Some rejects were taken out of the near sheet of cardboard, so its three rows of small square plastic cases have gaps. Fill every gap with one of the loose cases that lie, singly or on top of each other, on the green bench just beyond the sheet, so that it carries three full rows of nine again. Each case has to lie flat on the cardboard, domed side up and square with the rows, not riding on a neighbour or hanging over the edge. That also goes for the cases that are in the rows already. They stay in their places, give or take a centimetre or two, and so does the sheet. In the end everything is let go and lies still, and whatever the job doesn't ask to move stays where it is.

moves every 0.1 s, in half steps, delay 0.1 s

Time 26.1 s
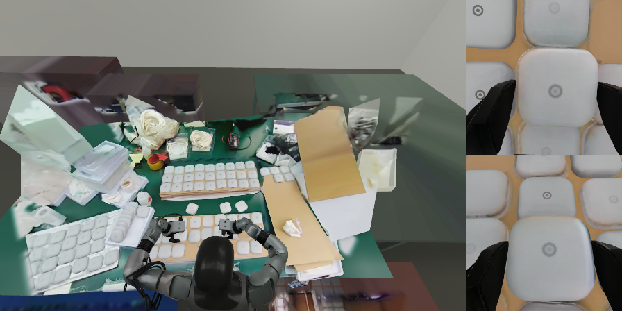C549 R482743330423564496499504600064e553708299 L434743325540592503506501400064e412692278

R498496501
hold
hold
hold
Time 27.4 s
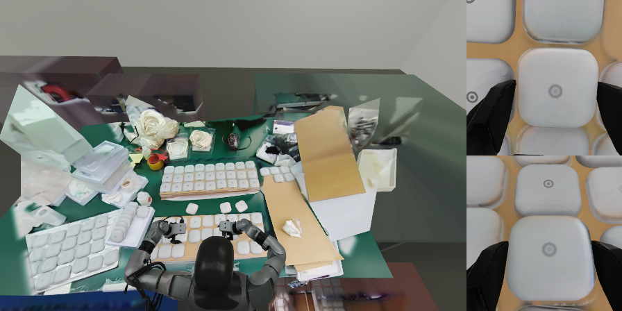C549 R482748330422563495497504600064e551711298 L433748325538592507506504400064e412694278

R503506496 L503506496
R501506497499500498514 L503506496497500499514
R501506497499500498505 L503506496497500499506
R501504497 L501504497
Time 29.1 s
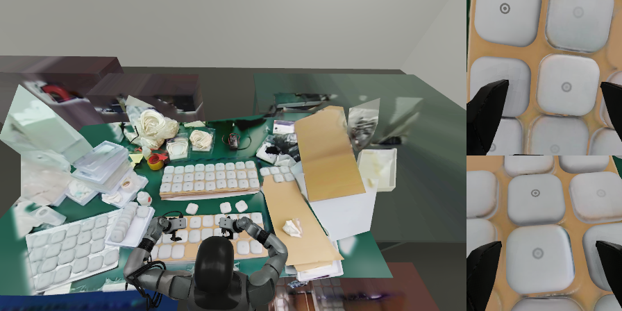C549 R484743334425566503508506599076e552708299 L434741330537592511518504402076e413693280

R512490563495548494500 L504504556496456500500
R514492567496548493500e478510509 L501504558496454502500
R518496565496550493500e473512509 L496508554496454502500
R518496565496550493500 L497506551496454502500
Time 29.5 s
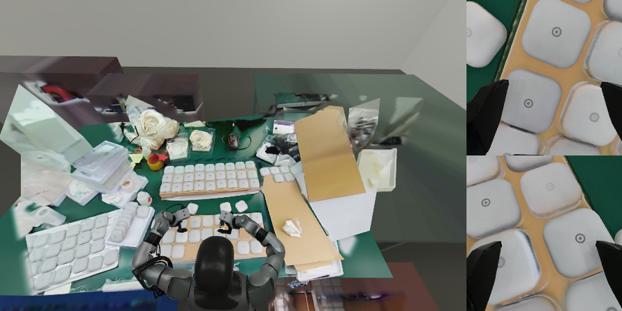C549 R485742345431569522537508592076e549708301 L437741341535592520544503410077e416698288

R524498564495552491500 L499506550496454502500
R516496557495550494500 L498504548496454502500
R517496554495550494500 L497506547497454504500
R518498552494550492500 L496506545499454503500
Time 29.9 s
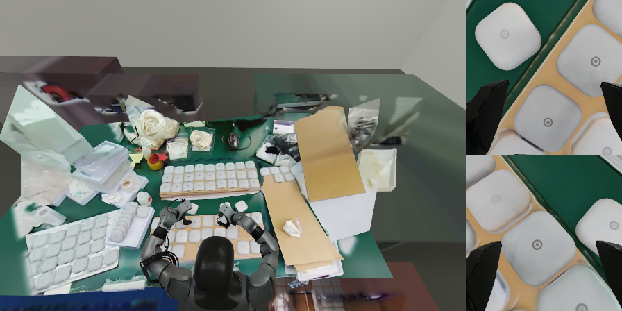C549 R488743355444574538563508577076e542710303 L439742350529592527566501425077e421701295

R518500549495550491500 L497504542499456503500
R518500545495550491500 L497500542500456500500
R517500541494546492500 L497496542500458500500
R515498528495532496500 L496496527501470502500
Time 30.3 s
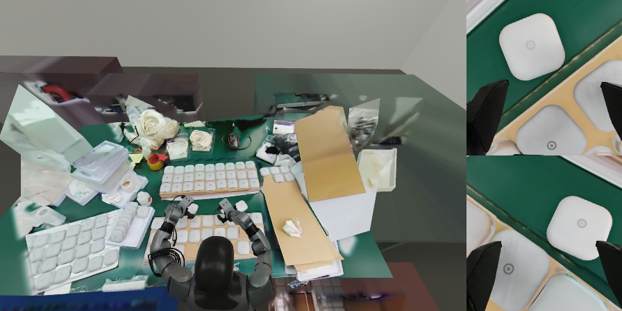C549 R490743361459577548581506559076e535711304 L440743355522593531581501442077e426703301

R515500524497528495500 L496496522501472502500
R512500523499528494500 L498496523503474501500
R506500521497528495500 L502494526502476499500
R507498519500520496500 L499492521503482501500
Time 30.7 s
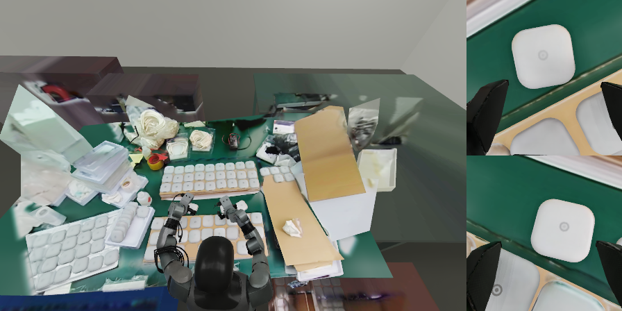C549 R492744365471580553591505541076e529711305 L440744359516593534591500458077e432704305

R509498518500518496500 L498492519504484503500
R506496517500520496500 L503494519504484503500
R503494519500522496500 L502492521503482501500
R506496520500522496500 L502492521503480501500
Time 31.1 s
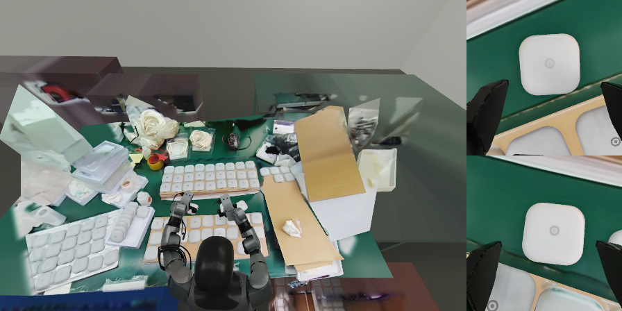C549 R493745367479582554595504530076e525710306 L440745361511593535595500468077e435705307

R504496516502516495500 L499492516503486501500
R503496510503508496500 L501492511503492501500
R499494507 L500488509
R498492505 L505488509
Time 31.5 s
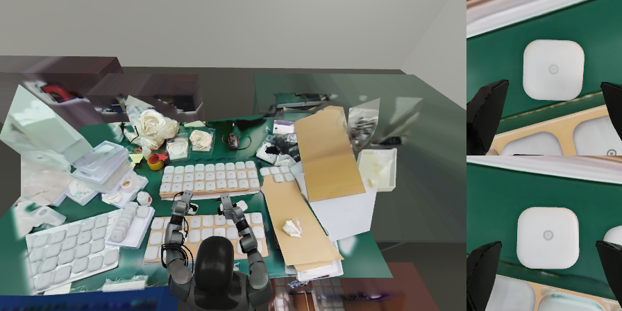C549 R494745368485582554597503523076e522709306 L440745362509593535597500475077e437704308

R498492505 L504488507
R498490505 L504488507
R497492504 L504490507
R499494503 L503494505
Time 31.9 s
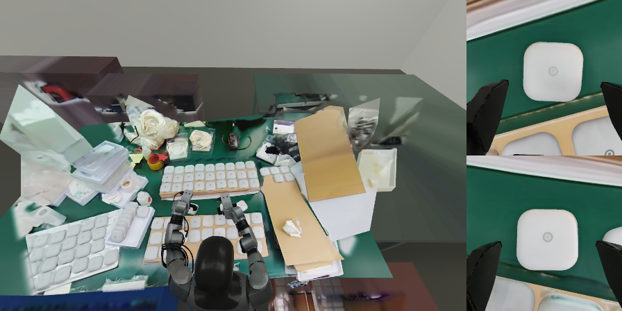C549 R494745369485582555597503523076e522708307 L440744363509593536597500475077e438704309

R499496503
hold
hold
hold
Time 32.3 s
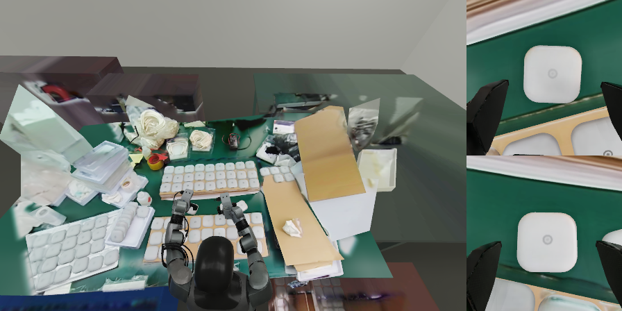C549 R494744369485582556597502523076e522708307 L440744363509593536597501475077e438704309

hold
R501522506 L501526506
R497544513500504500500 L502550513500502500500
R499556512 L500562509
R501556506 L494560501
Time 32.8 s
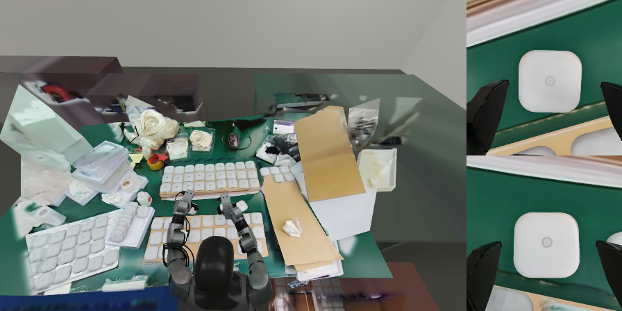C549 R494750370486582556598502522076e522708307 L441750365509593536596501473077e439705309

R501534502 L495536498
R499520498 L498516501
R498508496 L498504501
R498508496 L497504499
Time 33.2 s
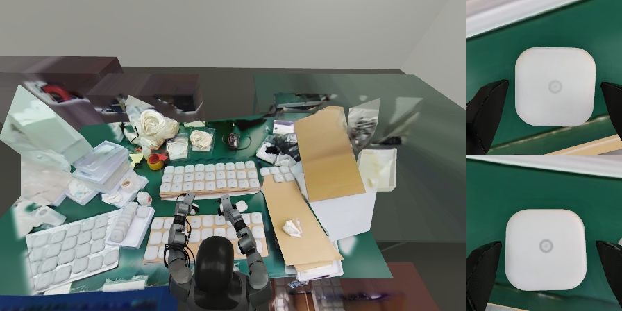C549 R494753371487581557598501521076e521709306 L441754365509593537596501473077e440707309

R495506496
R495506496
R498504496498498501478 L499502498500500500477
R501502497498498501478 L499502498500500500477
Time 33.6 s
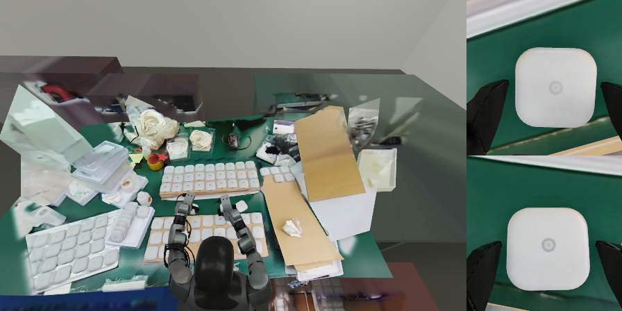C549 R494754371486581557598502522068e521709306 L441754365509593537596501473068e440707309

R501502497497500499487 L499502498500500500487
R501502497497500499491 L499502498498500501491
R501504497497500499491 L499502498498500501491
R499502498498500501491 L499502498498500501491
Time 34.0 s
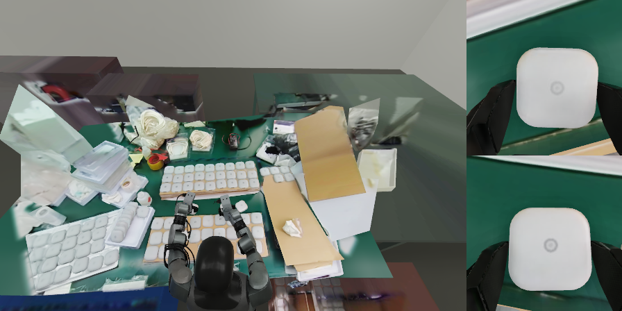C549 R494754371486581556598502522064e521709306 L441754365509592537596501473064e440708308

R502488499 L499488498
R500474500 L499474498
R500454500 L500452500
R496436505 L503436505
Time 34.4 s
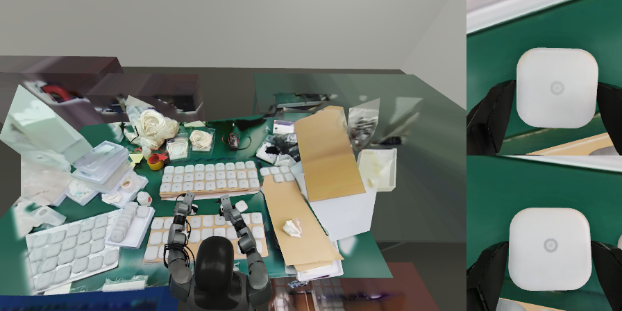C549 R494753370487583554598501522064e521708306 L440752364508593535597502474064e440707308

R497444490504492503490 L505448488502508499490
R500462473504484503490 L510468470502516499490
R503474449504470503490 L517480446501528497490
R502476434504460503490 L525484431503538496490
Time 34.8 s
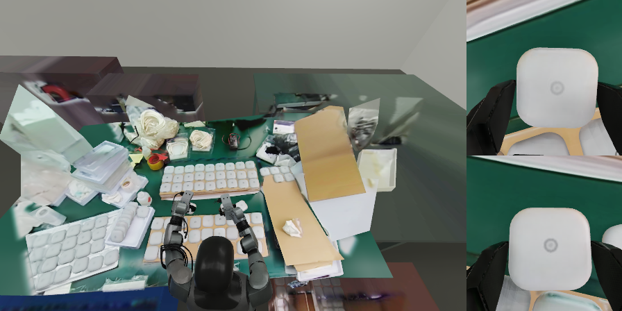C549 R496746366482583553596502529064e525710306 L439745360509593535595503468064e435706306

R497478450505468502490 L523484448503530496490
R491480444504466503490 L526482446504532495490
R496486435502464504490 L525482440504532494490
R500488439502468504490 L515486443503528496490
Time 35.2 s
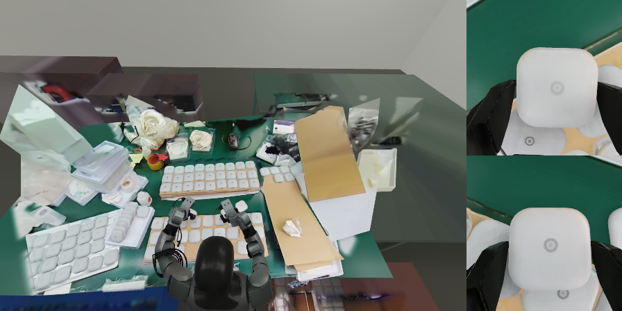C549 R496744357474582550589501545064e531715302 L441745350515593532588502452064e428708299

R498486436502464504490 L524484442504532494490
R497488428502458504490e565496482 L521486435504536495490
R501492445501468502490e559490488 L513486451504528495490e465480457
R491494439500466504490 L520482456506530495490e466472459
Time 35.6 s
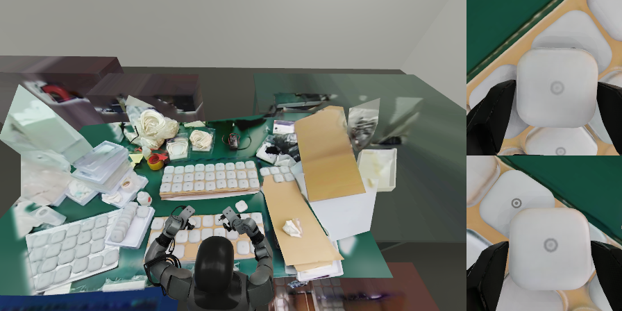C549 R499743345465583543577499564064e542716299 L443744337521594528576502435064e420707289

R489494436499462507490 L520486447504534494490
R502494429500454504490 L522490433502542495490
R497492429501450506490e571456481 L523486439505546493490
R496494435501452506490e564454481 L522484446505546493490
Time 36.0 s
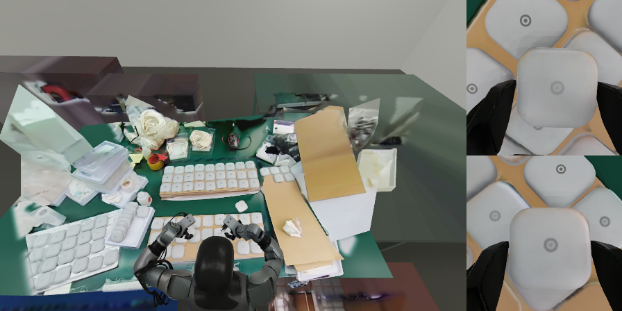C549 R499743334454583532558501581064e552712296 L444744326528594521560500420064e414702281

R496496435501452506490 L521484449508546494490
R491494439501452506490 L520484456509544495490
R497494450503454505490 L515484463509542495490
R495494469501468506490 L510482484510530497490
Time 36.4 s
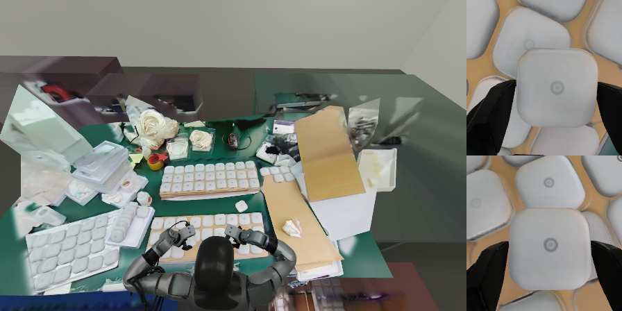C549 R499743322446583516533503594064e561705293 L447744315535593512538498408064e411697273

R497494477503472505490 L505486488508528498490
R496494479503474505490 L504488487508526498490
R502494481504474503490 L502494481504526500490
R498494487504480503490 L503492492507518501490
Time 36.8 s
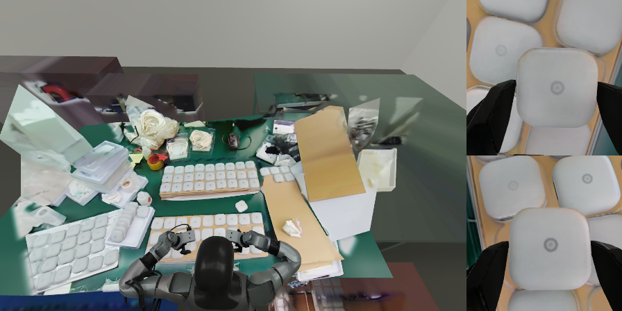C549 R498743317443582506517504599064e564702291 L447744311538592508523499403064e411695269

R500494491504484503490 L502492495507516501490
R500494491504484503490 L500494491504514500490
R501494493504484503490 L499496489502516499490
R500494491504484503490 L500496491502516499490
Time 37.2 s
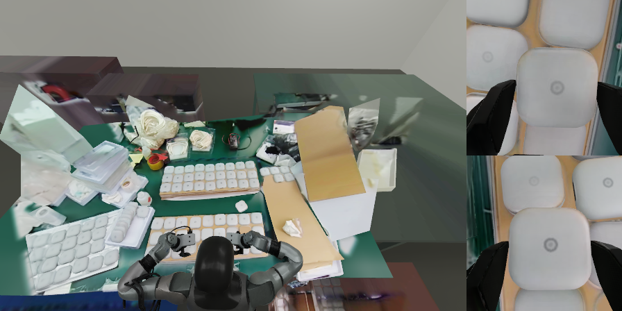C549 R498743314442582501507504600064e564700291 L448743309538592506515500401064e411695267

R501496493504484503490 L499498489503516501490
R500496496504488503490 L498498492503510501490
R499494503504492503490 L499498498502506499490
R501494506 L499496503
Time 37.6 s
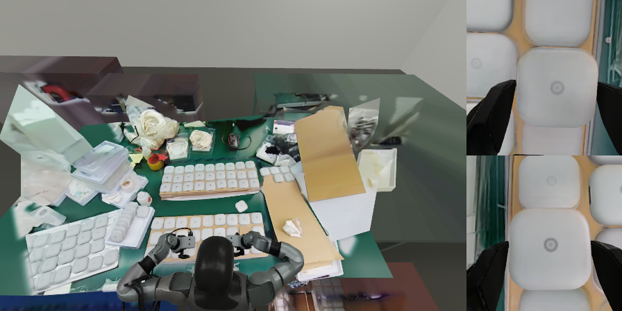C549 R498743311442581495497504600064e565699290 L448743308539592503506501400064e411695266

R502496508 L496498502
R503496510
R500496509 L496500502
R502496508 L497498504
